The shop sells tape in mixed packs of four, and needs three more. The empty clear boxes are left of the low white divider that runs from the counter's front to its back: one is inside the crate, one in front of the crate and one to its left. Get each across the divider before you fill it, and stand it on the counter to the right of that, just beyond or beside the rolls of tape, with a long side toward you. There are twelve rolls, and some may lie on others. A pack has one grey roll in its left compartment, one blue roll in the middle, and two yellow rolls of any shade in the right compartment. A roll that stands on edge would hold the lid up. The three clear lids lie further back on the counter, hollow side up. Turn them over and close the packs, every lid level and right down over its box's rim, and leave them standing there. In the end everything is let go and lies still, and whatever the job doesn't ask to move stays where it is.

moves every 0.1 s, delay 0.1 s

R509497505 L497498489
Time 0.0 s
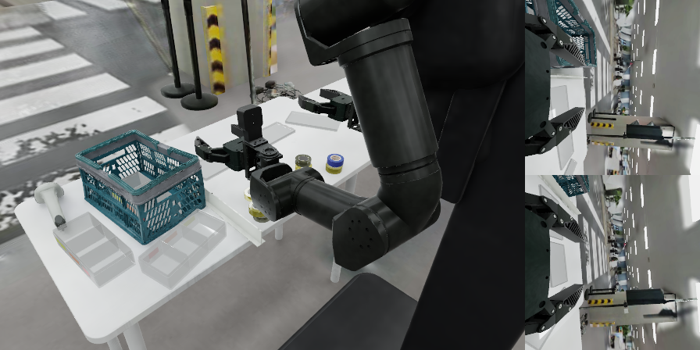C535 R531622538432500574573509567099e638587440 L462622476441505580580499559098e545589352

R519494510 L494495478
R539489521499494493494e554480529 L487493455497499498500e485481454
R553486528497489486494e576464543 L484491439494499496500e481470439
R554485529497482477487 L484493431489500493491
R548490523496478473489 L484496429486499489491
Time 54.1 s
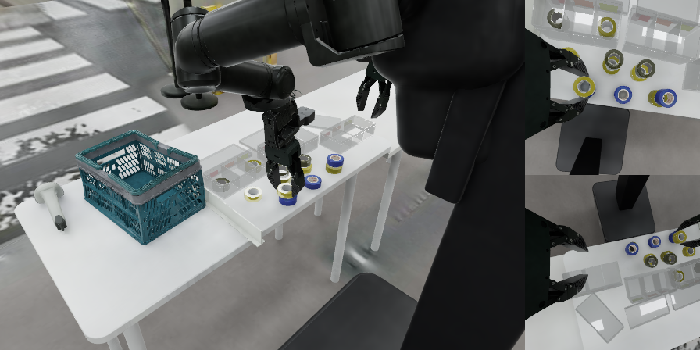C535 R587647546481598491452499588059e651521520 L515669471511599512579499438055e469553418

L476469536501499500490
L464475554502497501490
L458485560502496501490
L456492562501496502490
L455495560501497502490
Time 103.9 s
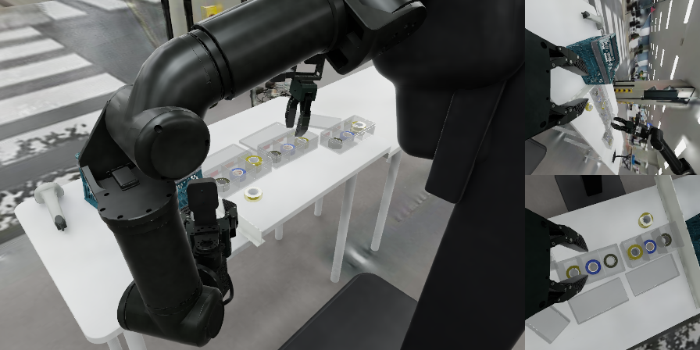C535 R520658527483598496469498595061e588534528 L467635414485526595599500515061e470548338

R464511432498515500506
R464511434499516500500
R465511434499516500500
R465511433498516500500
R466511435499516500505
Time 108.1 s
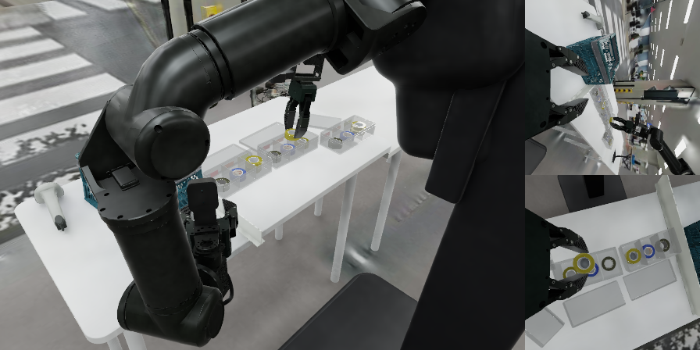C535 R527658538484598491454501589055e593534530 L467635414485526595599500515061e470548338

R523514539501493500490
R513520518501497500490
R508524506
R502522498
R502519500
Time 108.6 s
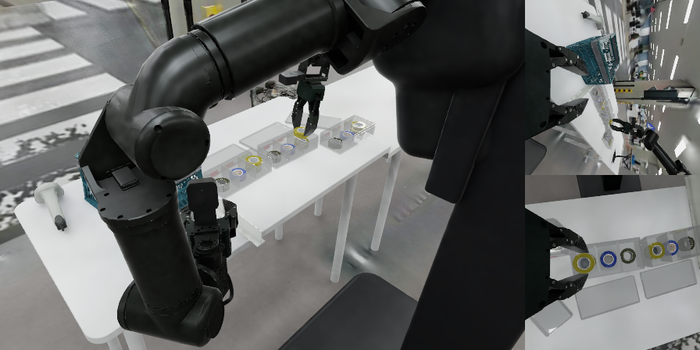C535 R533666547484598491448499586055e595536530 L467635414485526595599500515061e470548338

R501509501500500499514
R500502500500500499506
hold
R500499502
hold
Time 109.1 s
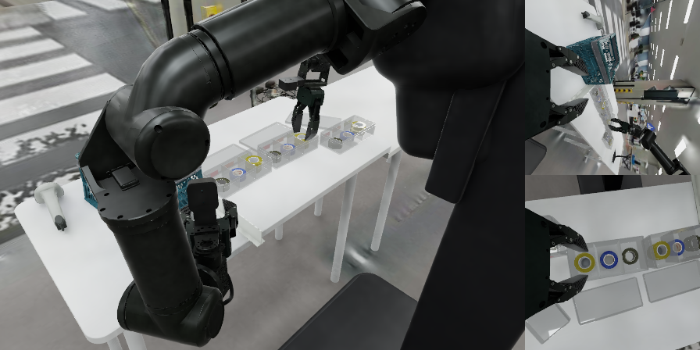C535 R533669547485599491448500586060e594538529 L467635414485526595599500515061e470548338

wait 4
R500490500
R500480500
R488471497500507502500
R479469495500514503500
R461479490500524506488
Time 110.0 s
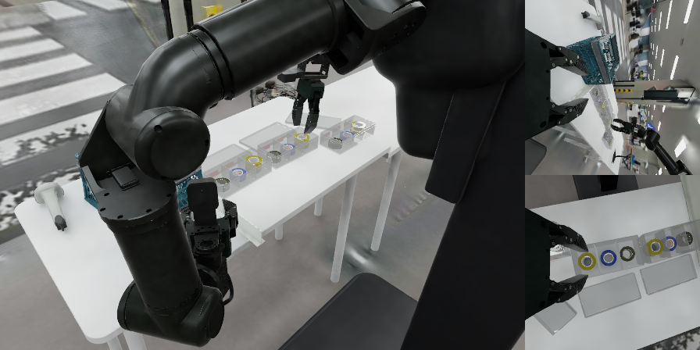C535 R530659547483598493458499591060e594535530 L467635414485526595599500515061e470548338

R450490488501533507488
R446501483500537507482
R446506484499537507488
R447509484499537507484
R448510484500538507489
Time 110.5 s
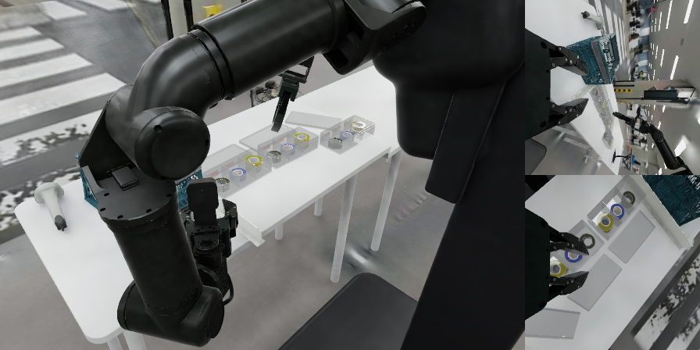C535 R503658543472595512524495597040e584543524 L467635414485526595599500515061e470548338

R449513483499537507485
R451516484499537507489
R467519488499525504490
R482522490498514502495
R495514499500507500500
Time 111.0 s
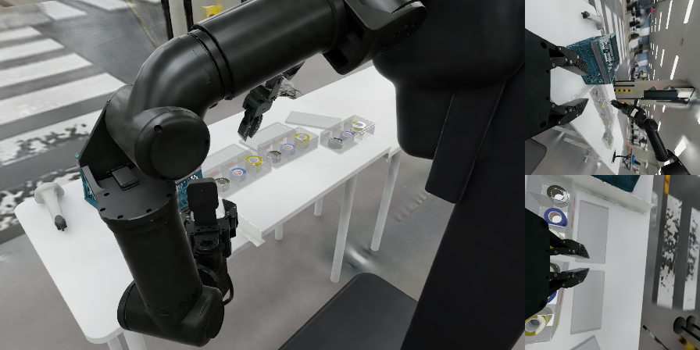C535 R483664537473593526569500573023e571556512 L467635414485526595599500515061e470548338

R500505498
R500501499
hold
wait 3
R501510500
R502519502
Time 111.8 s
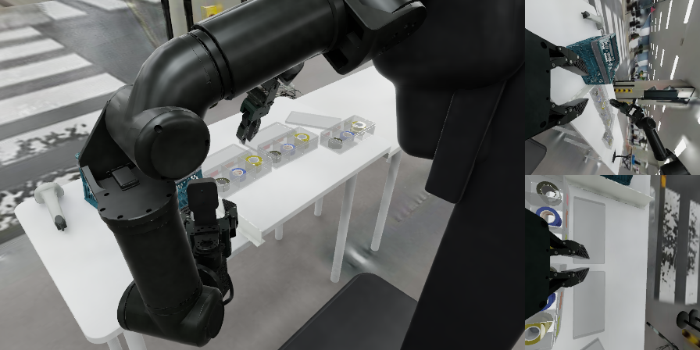C535 R482667537473593526570500571023e568558508 L467635414485526595599500515061e470548338

R505525502
R504524502
R502513501500500500477
R502503501500500500477
R502499502501500500484
